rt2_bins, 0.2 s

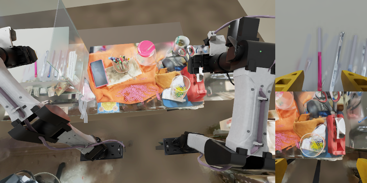R 280 -254 315, 46 1 -89, 1 -100 -1, 94. L 357 449 329, 55 12 -83, 22 -98 0, 48. Camera -9 23 798, 38 -2 -93, -7 -100 -1

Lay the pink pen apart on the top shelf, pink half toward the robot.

0 128 128 128 128 128 128 0 134 131 115 129 127 128 200
